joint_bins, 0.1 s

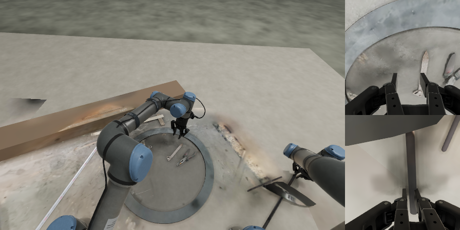R joints -127 -113 -111 -47 90 190, 358 -821 15, 0 1 -100, 74 67 0, 14. L joints -119 -138 -55 -96 92 5, 564 -62 81, -26 18 -95, -58 -82 0, 41. Camera -44 -27 977, 66 0 -75, 4 -100 3

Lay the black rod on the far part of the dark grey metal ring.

127 128 128 128 128 129 1 128 128 128 128 128 128 118
